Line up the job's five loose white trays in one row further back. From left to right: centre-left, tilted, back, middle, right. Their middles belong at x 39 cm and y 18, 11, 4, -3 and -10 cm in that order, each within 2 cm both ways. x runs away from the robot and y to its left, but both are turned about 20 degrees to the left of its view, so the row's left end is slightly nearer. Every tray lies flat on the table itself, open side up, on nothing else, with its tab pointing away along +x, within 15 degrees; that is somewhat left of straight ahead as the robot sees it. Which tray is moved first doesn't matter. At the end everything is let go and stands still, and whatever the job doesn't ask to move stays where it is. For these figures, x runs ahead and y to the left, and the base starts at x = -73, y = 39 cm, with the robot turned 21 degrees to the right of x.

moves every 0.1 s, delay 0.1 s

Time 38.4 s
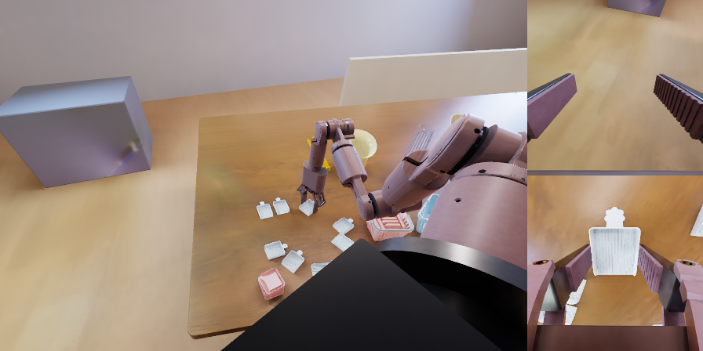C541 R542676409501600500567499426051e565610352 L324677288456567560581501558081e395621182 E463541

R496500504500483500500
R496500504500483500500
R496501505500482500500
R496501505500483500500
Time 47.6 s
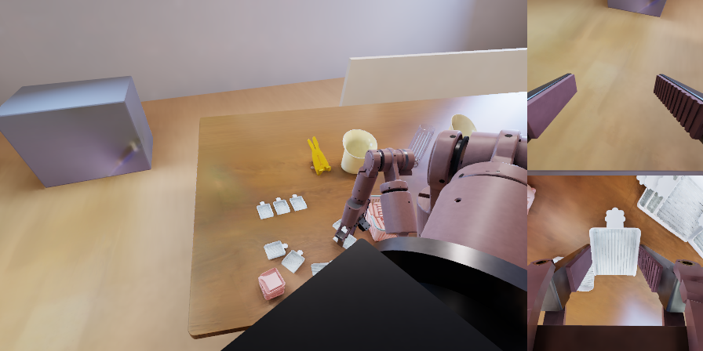C541 R568676372501600500426500433050e582622318 L324677288456567560581501558081e395621182 E463541

hold
hold
hold
hold
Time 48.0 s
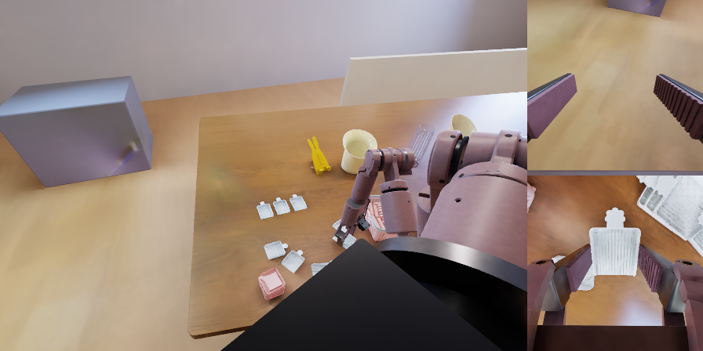C541 R567676373500600500426500433050e582622319 L324677288456567560581501558081e395621182 E463541

R499501503500495500500
R498500507500490500500
R497500510500486500500
R496500512500483500500
R497500512500482500500e517494516
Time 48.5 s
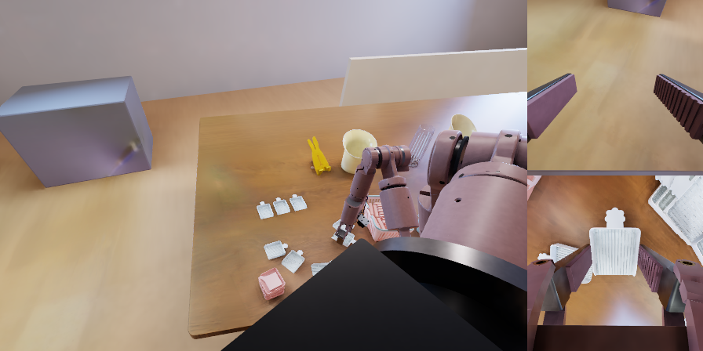C541 R567676375501600500439500421050e585621322 L324677288456567560581501558081e395621182 E463541

R497500512500482500500e517493516
R497500512500482499500
R497500512501482500500
R497500512500482500500
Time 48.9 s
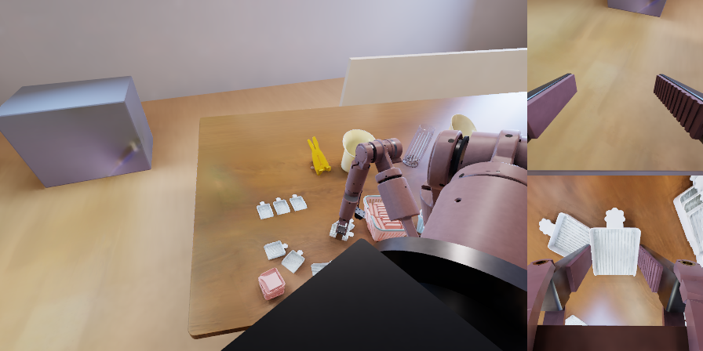C541 R565676381501600500464500407051e591619329 L324677288456567560581501558081e395621182 E463541

R497501512500482499500
R496500513500482500500
R496500512500482500500
R496500512500482500500
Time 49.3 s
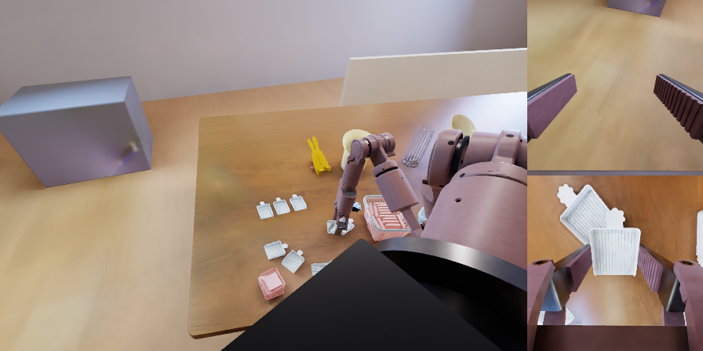C541 R563676386501600500491500400051e594616336 L324677288456567560581501558081e395621182 E463541

R496500512500482500500
R496500513500482500500
R496500512500482500500
R496500512500482500500
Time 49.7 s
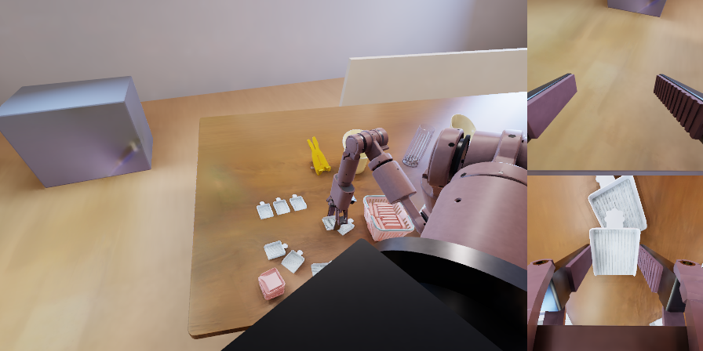C541 R561676391501600500520500402051e596612342 L324677288456567560581501558081e395621182 E463541

R497501512500482500500
R497501513501482500500
R496500512500482499500
R496500511500482499500
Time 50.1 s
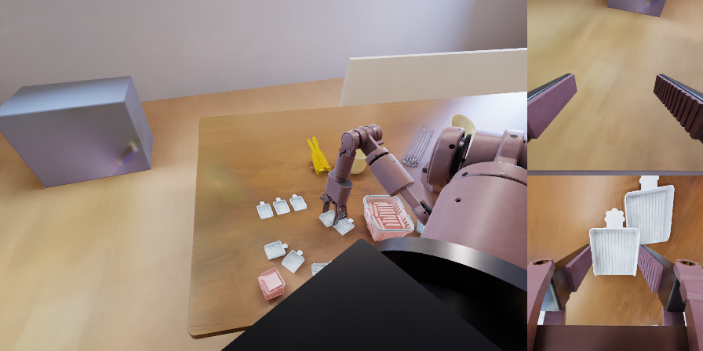C541 R560677397501600500547500412051e597609348 L324677288456567560581501558081e395621182 E463541

R496500513500483500500
R496500513500483500500
R496500512500482500500
R496501512500482500500
